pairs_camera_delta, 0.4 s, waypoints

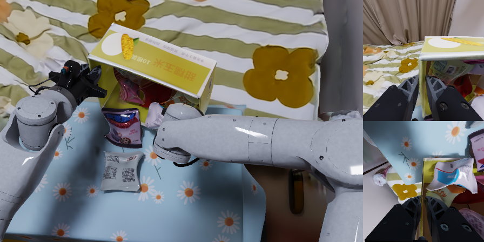R 42 -15 921, 18 -14 97, -92 -37 12, 8. L -229 -142 918, 29 -58 76, 94 33 -10, 9. Camera 1037, 0 -34 -94

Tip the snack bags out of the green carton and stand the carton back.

R: position x=+4 y=+0 z=+13 rotation rx=+13.8 ry=+0.8 rz=-11.6 grip=-8 | L: position x=-20 y=+60 z=-11 rotation rx=+14.0 ry=+0.2 rz=-11.6 grip=-9
